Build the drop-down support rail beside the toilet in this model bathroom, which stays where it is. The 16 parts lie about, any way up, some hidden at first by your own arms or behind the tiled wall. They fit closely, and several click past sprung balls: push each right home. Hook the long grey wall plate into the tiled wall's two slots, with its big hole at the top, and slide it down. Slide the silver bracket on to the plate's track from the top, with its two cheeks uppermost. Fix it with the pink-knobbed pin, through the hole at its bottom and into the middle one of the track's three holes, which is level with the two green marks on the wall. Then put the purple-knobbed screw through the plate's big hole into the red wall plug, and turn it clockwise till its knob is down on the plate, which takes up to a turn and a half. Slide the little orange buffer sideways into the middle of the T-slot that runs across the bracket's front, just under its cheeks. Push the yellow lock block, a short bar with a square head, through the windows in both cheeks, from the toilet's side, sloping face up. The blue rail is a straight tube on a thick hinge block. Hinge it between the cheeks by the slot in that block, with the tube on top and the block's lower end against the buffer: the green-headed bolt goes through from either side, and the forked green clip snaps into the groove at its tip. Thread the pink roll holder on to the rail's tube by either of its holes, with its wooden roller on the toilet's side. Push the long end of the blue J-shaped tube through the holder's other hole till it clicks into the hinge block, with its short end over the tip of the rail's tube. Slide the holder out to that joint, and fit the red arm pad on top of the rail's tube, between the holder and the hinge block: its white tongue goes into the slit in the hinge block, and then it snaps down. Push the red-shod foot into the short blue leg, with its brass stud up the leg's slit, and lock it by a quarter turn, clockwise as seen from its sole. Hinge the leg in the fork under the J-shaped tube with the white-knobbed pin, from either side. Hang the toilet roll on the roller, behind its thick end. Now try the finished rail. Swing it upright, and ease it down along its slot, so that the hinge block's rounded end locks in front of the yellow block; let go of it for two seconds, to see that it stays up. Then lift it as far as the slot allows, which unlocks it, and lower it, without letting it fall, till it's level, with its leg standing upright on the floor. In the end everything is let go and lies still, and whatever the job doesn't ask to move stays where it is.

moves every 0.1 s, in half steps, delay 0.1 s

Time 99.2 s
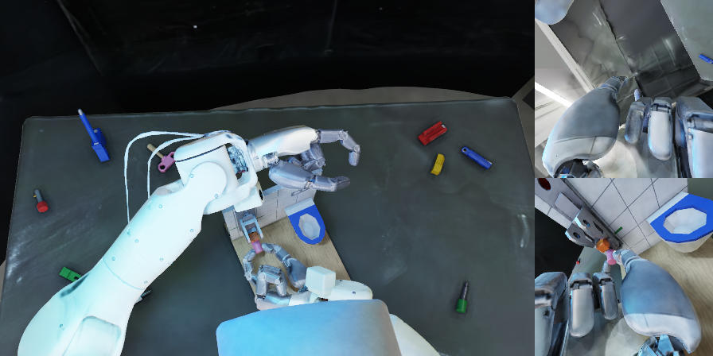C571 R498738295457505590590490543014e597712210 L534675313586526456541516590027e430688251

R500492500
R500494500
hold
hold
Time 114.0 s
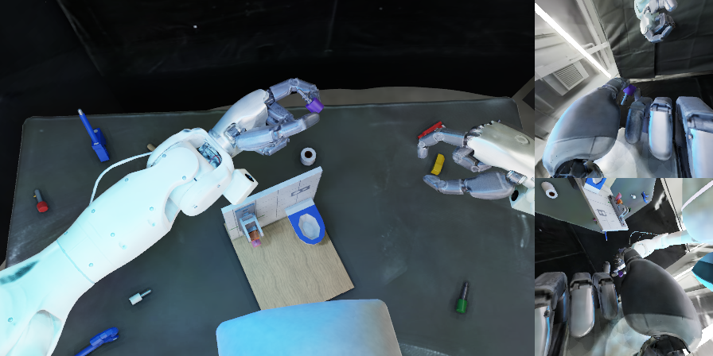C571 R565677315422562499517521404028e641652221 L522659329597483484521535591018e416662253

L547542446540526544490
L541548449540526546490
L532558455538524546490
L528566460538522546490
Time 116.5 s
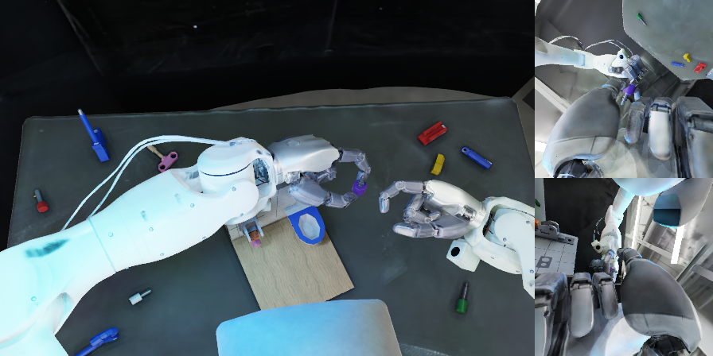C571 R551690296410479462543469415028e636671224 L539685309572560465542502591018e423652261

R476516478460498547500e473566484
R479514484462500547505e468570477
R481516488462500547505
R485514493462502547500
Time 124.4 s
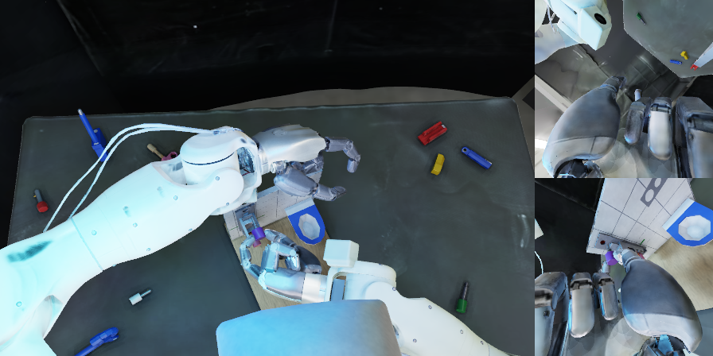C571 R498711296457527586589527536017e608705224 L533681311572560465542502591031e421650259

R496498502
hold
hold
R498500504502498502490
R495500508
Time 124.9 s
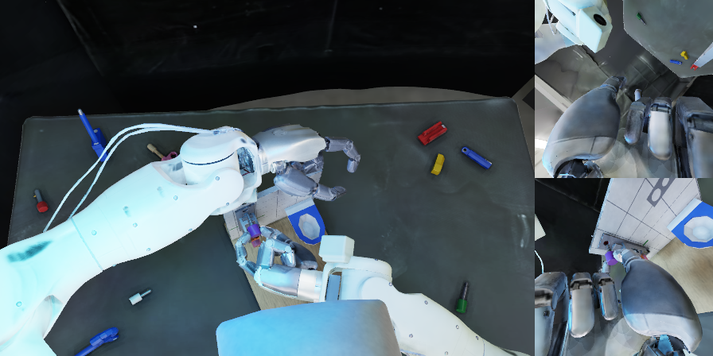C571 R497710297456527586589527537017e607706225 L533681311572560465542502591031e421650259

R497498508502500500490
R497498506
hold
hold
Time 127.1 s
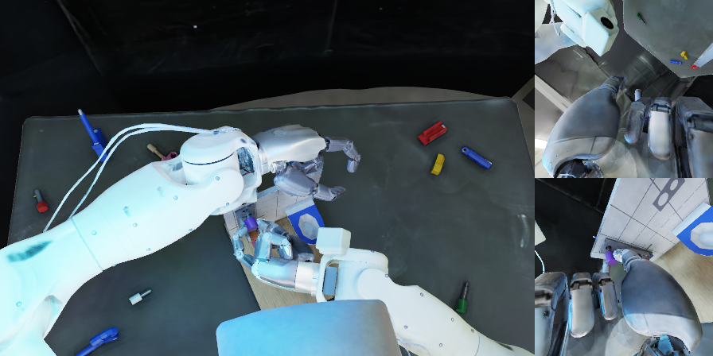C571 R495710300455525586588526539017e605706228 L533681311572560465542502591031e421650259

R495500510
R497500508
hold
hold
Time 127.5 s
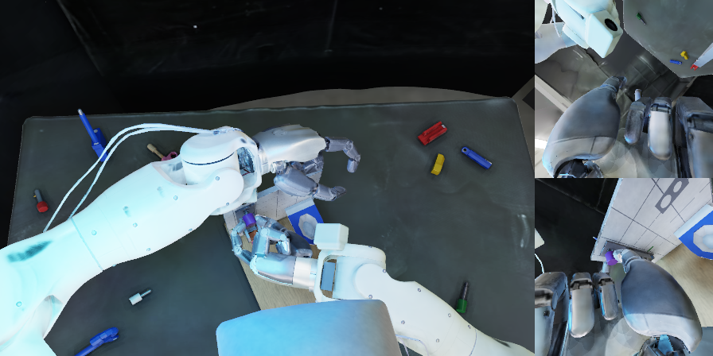C571 R495710302455525586588526539017e604706229 L533681311572560465542502591031e421650259

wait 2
R498500502
R498500504
R498500502498500498490
R498500502
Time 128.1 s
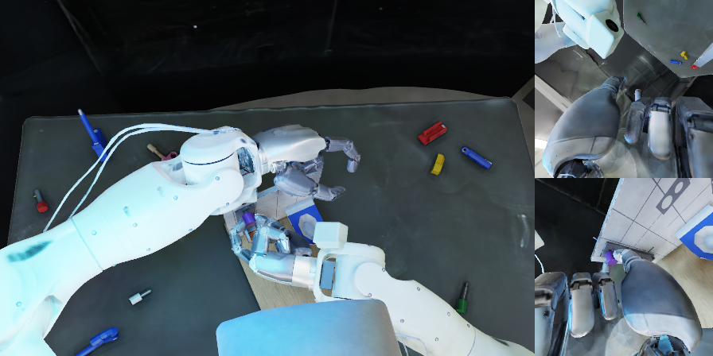C571 R494710302455525586588526539017e603706229 L533681311572560465542502591031e421650259

hold
hold
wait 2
R500500500493500515490
R500500500485500531490
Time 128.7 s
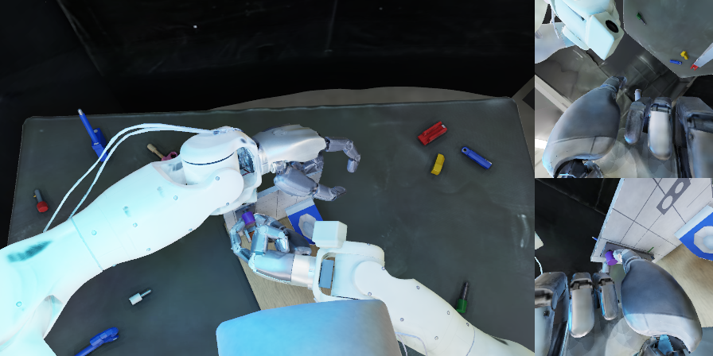C571 R494710302455526585588528538017e603706229 L533681311572560465542502591031e421650259

R500500500480500544490
R500500500477500552490
R500502500480500546490
R500502500483500539490
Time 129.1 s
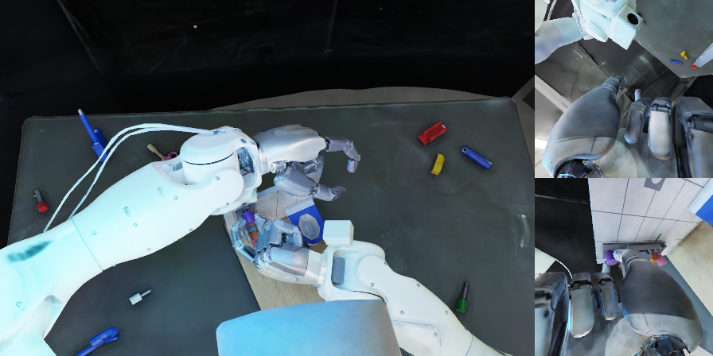C571 R494710303447522582573560532017e602708224 L533681311572560465542502591031e421650259

R500500500490500519516
R500500500498500504516
R500500500500500500513e493504493
Re493504493
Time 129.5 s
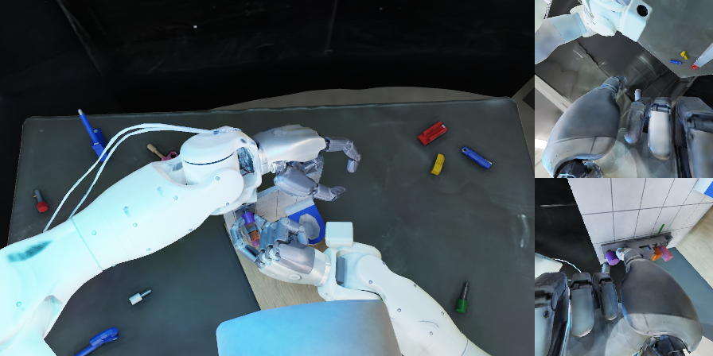C571 R494710303444520581565571528028e600710222 L533681311572560465542502591031e421650259

hold
hold
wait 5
R505498492 L490486499504500502500
R509498485 L478474498506500505500
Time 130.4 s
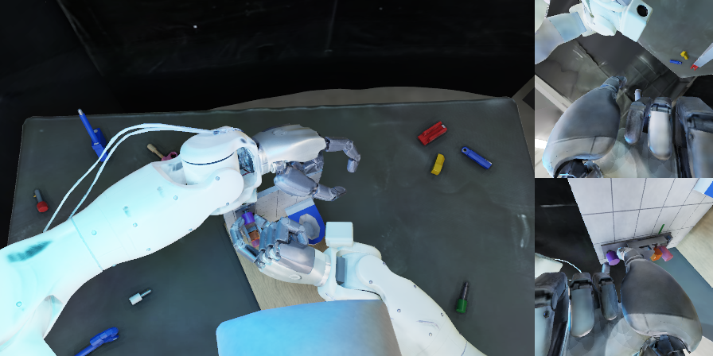C571 R494710302444519581565571528029e600710221 L533680311572560465542502591031e420649258

R518496474 L446482493521496516500
R525492464 L419496487536494529500
R530486477504504496500 L401508487545492532500
R533480493509506491500e520492476 L395518489548494530500
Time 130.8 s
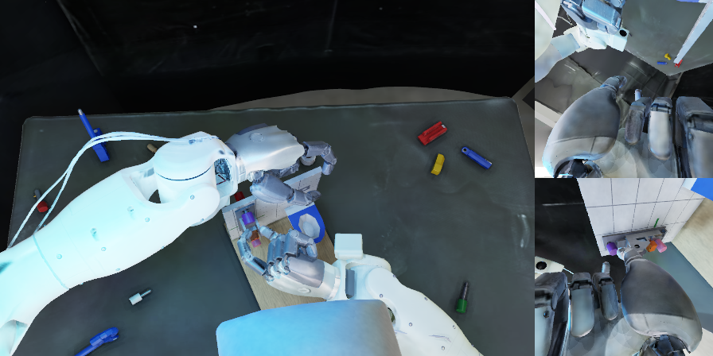C571 R498708297444519581565570528029e605708216 L520678309562576480541490591031e411644250

R551484515520512476500e529484485 L393520487550496526500
R568488530531516465500 L395518483552498523500
R573488541538518459500 L408520476553504519500
R572488546540520457500 L420520471551508517500
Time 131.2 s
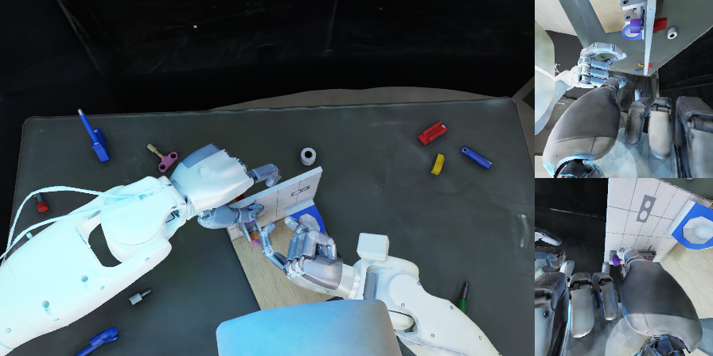C571 R510705301456513589580550532029e612704214 L499683305546588514544464582031e399644232

R570480550542520459500 L440526471547514514500
R568474552544518460500 L454530470547518514500
R564468550546518462500 L474544474545524514500
R562460548546518462500 L486560477541530514500
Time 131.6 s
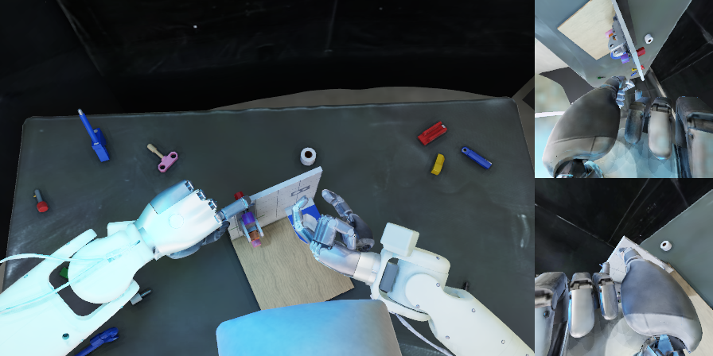C571 R525700311471494596595512529029e619698216 L487689298540582541558443558031e394648217

R558454543546516462500 L507568493529530509500
R556448543546516462500 L525574508522526504500
R553442539547516464500 L531552513510516501500
R551440535547516464500 L525528510502508498500
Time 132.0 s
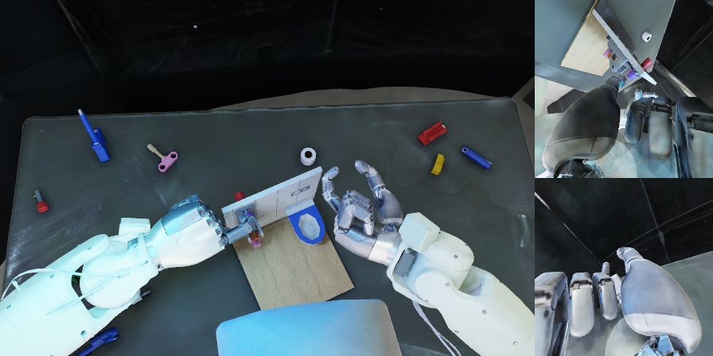C571 R538689321478468592596476515029e624692219 L489703298544575549570437533031e395650221

R546436530547514464500 L514510505
R544432526549514464500 L504502500
R538430519549514464500 L502500500
R533430515547512464500
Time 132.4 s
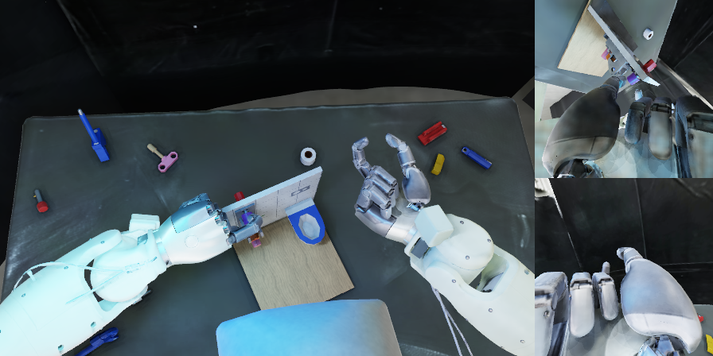C571 R547675327475442578586449491029e629686222 L491706299546574549570436531031e396651225

R529430509548512462500 Le501488506
R526432504549512462500 Le501488506
R520434500549510464500
R514436495547510464500
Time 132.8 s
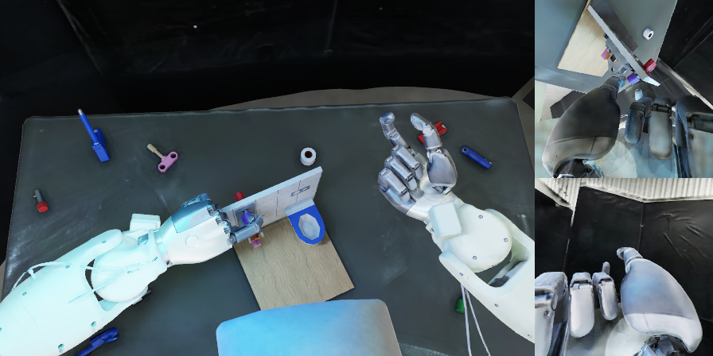C571 R553660328462426556567436462029e632679224 L491706299546574549570436531031e396650226

R511440491548510462500
R507444487549508462500
R503452484548506460500
R502456482546508460500
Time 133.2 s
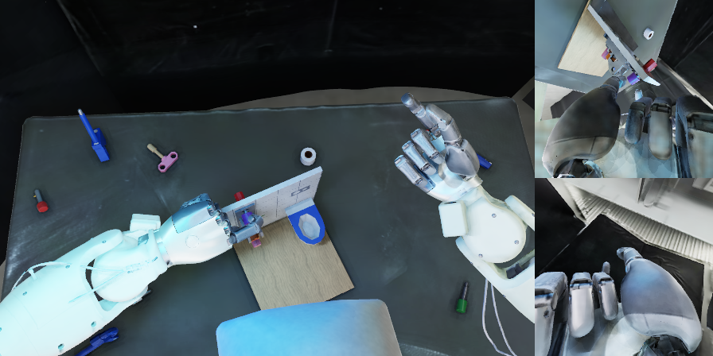C571 R555648326442424531545439435029e635673225 L491706299546574549570436531031e396650226

R498464480546506460500
R496470480546506460500
R496480480546506458500
R494488479544504456500
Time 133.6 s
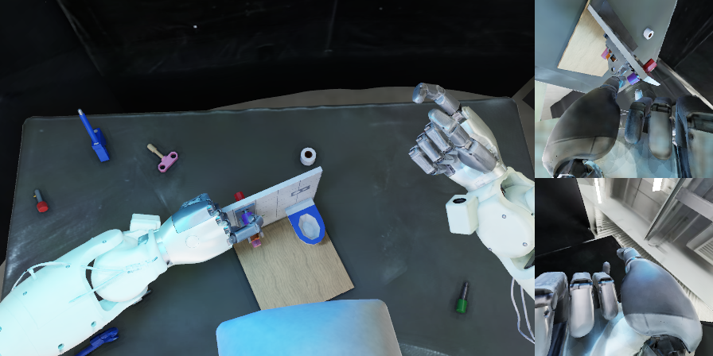C571 R554641321421439509524455414029e637667226 L491706299546574549570436531031e396650226

R494496481542502456500
R494504481540502455500 Le502488504
R497514486538504453500 Le502488504
R499520488538502451500
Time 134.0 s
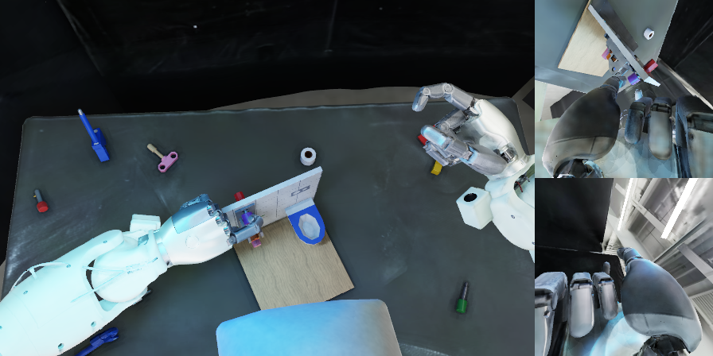C571 R552641317405469496511479403029e638662225 L491706299546574549570436531031e396649227

R505532490536500451500
R509540493535502449500
R514550495533500447500
R520556498529500446500
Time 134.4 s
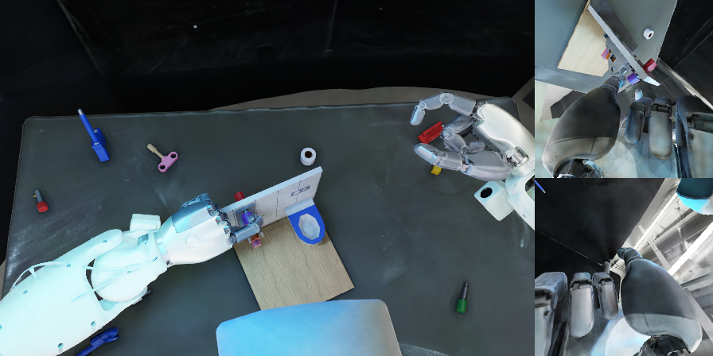C571 R553649315401509494507504400029e639657224 L491706299546574549570436531031e397649227

R530568501525500446500
R538578501525498444500
R540584500518496451500
R538584499512496459500
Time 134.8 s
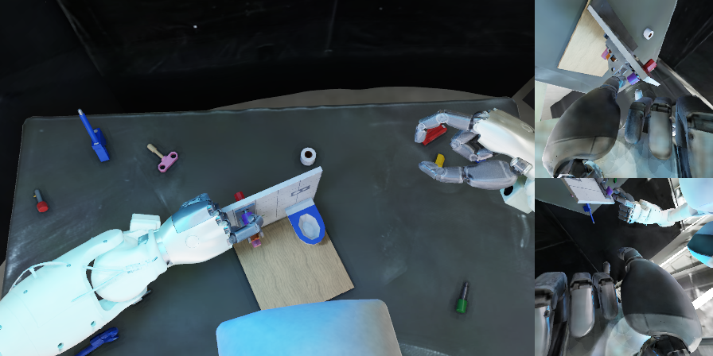C571 R560665315413549498513519403029e640653222 L491706299546574549570436531031e397648227

R524562498506498474500
R510538497501498490500 Le502488504
R504520498 Le502488504
R500506500
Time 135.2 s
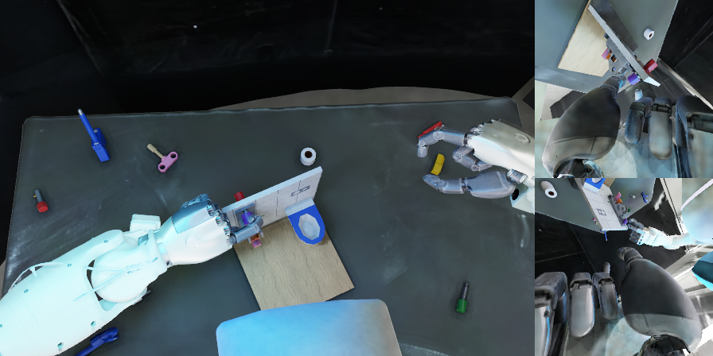C571 R564676315422562499518521404029e641652221 L491706299546574549570436531031e397647227

hold
hold
hold
hold
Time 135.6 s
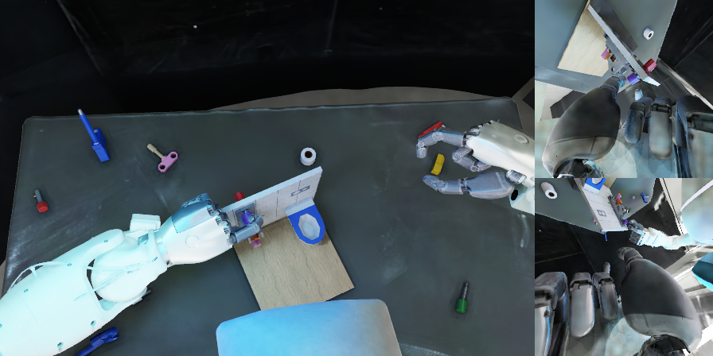C571 R564677315422562499518521404029e641653221 L491706299546574549570436531031e397647228

hold
hold
L507510507
L515522515
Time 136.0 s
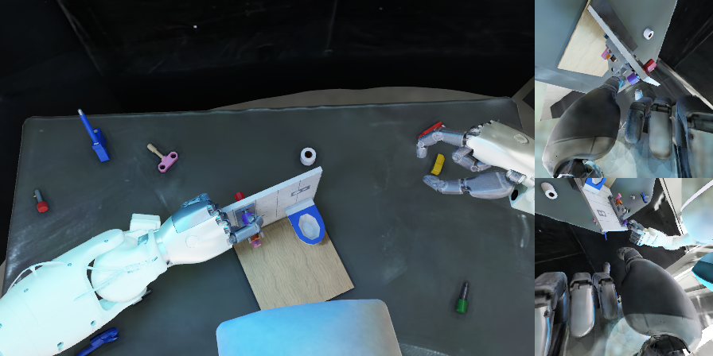C571 R564677315422562499518521404029e641653221 L492706299546574549570436531031e397647228

L515522511
L511516507
L506508505
hold
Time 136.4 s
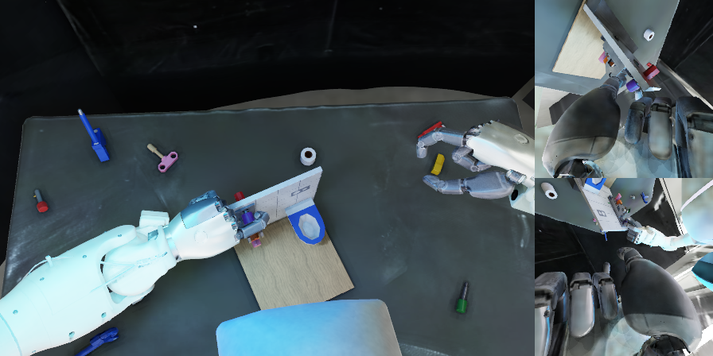C571 R564677315422562499518520404029e641653221 L494710302546574549570436531031e399648233

L500500500500500500467
L500500500500500500467
L500500500500500500484
L500500500500500500484
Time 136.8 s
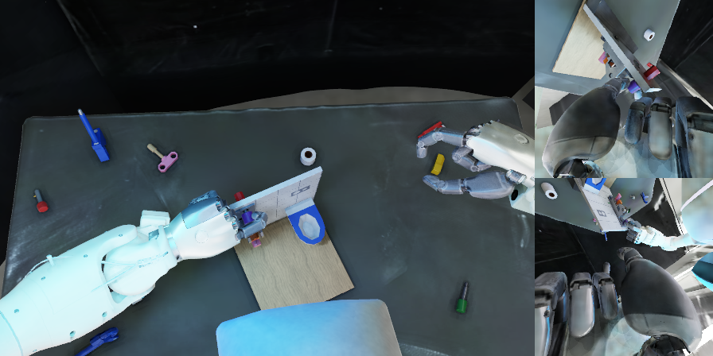C571 R564677315422562499518520404029e641653221 L494710302546574549570436531018e399647234

L500500500500500500484
L500500502493500515490
L500500502485500533490
L502498502480500548490
L502496502475500558490e534436547
L502496502475500560490e551428561
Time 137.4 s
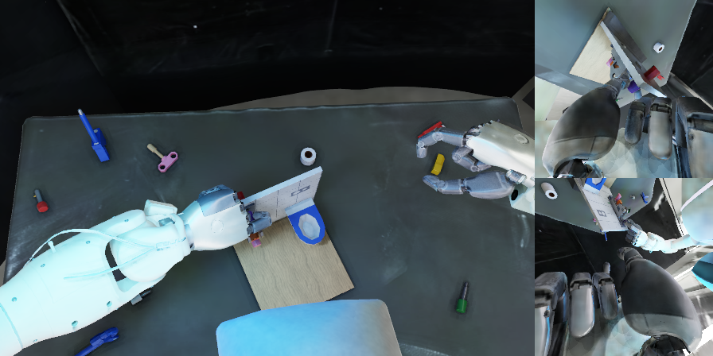C571 R564677315422562499518520404029e641653221 L494710302523590538585463538018e403641238

L502496502477502560490
L502496502477502560490
L504496502475502558490
L504498502475500558490
